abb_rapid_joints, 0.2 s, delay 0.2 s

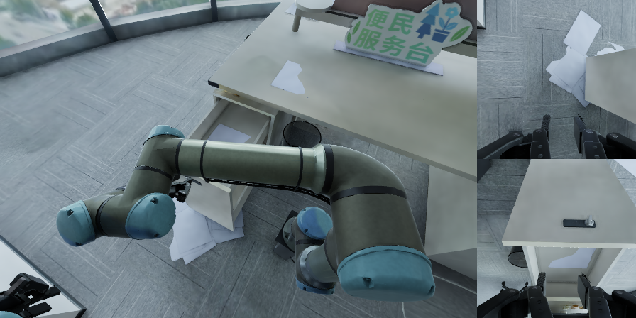R joints 117 -86 87 -71 -131 120, 418 -134 782, 7 -71 -71, 99 10 -1, 40. L joints 73 -101 87 -82 -104 157, 427 244 854, 3 -25 -97, 10 -96 26, 29. Camera 114 -1 1365, 30 -43 -85, -83 -56 0
T_ROB_R: MoveAbsJ [117.2,-85.7,87.2,-71.4,-131.3,119.8], vmax, fine, tool0;
T_ROB_R: g_MoveTo 40.1;
T_ROB_L: MoveAbsJ [73.2,-101.0,87.4,-82.5,-103.6,157.1], vmax, fine, tool0;
T_ROB_L: g_MoveTo 29.3;

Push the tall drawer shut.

T_ROB_R: MoveAbsJ [113.9,-84.7,103.7,-91.6,-132.4,115.6], vmax, fine, tool0;
T_ROB_L: g_MoveTo 29.5;
